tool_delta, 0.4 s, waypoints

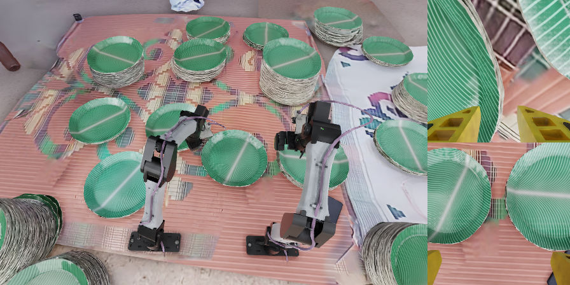R 288 683 460, 1 89 46, 100 2 -6, 94. L -104 914 621, -15 96 22, 49 26 -83, 31. Camera 982, 0 82 57, 100 0 0

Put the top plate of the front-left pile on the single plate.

R500500500 L500501518500500500501
